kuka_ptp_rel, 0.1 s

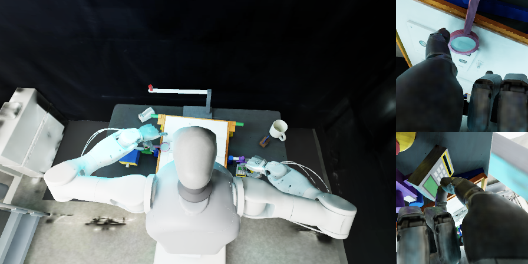R joints 72 -106 -19 124 -125 -17 20, 215 -276 94, 1 24 -97, -85 -51 -13, 0, tips -37 -93 191, -38 -97 191, -24 -78 97, -3 -79 92, 16 -86 81. L joints 94 -85 -18 119 -122 1 15, 361 224 166, 14 -10 -99, 79 -59 17, 87, tips -58 51 196, -58 154 196, -24 80 99, -4 81 93, 14 86 82. Camera -173 -13 1281, 47 1 -88, 2 -100 1

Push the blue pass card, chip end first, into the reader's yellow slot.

R: PTP_REL {A1 1.57, A2 0.71, A3 3.29, A4 -1.81, A5 -0.10, A6 2.85, A7 2.88}
R: GRIP(6.1)
R: SET_thumb({thumb_x -1.8, thumb_y 2.7, thumb_z 1.6})
R: SET_index({index_x -0.8, index_y -2.9, index_z 1.5})
L: GRIP(89.8)
